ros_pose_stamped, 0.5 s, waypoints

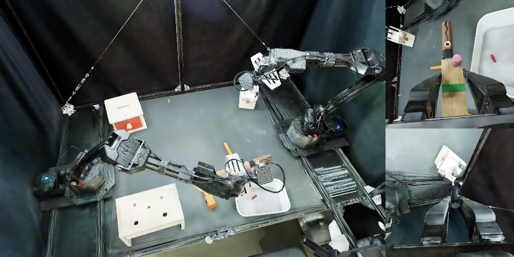R 187 -305 234, 46 -19 -87, 87 29 40, 14. L -150 -109 131, 51 -54 -67, -82 -8 -56, 42. Camera -510 150 905, 60 -13 -79, -22 -97 -1
right_pose: {position: {x: 0.1873, y: -0.3051, z: 0.2340}, orientation: {x: 0.592, y: 0.764, z: 0.069, w: 0.249}}
right_gripper: {position: 0.0140}
left_pose: {position: {x: -0.1502, y: -0.1094, z: 0.1308}, orientation: {x: -0.612, y: 0.678, z: -0.408, w: 0.007}}
left_gripper: {position: 0.0418}

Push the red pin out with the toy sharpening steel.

right_pose: {position: {x: 0.1887, y: -0.3060, z: 0.2285}, orientation: {x: 0.593, y: 0.761, z: 0.058, w: 0.256}}
right_gripper: {position: 0.0000}
left_pose: {position: {x: -0.1502, y: -0.1096, z: 0.1307}, orientation: {x: -0.611, y: 0.677, z: -0.409, w: 0.008}}
left_gripper: {position: 0.0248}
